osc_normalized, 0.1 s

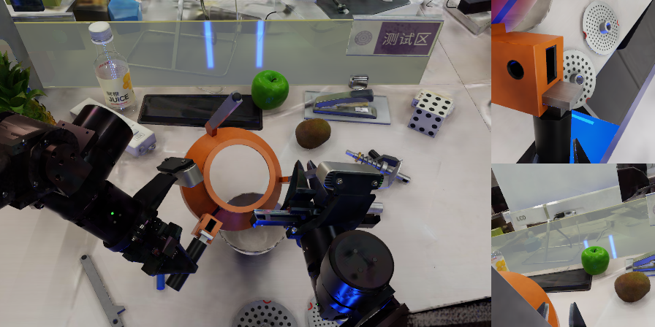R 427 -107 169, 99 15 5, 15 -94 -31, 14. L 311 48 128, -12 -63 -77, -60 -57 56, 19. Camera 71 -26 604, 65 -1 -76, -1 -100 0

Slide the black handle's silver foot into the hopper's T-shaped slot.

[0.000, 0.000, 0.000, 0.000, 0.000, 0.000, 1.00, 0.008, 0.007, -0.022, -0.002, 0.004, 0.019, 1.00]
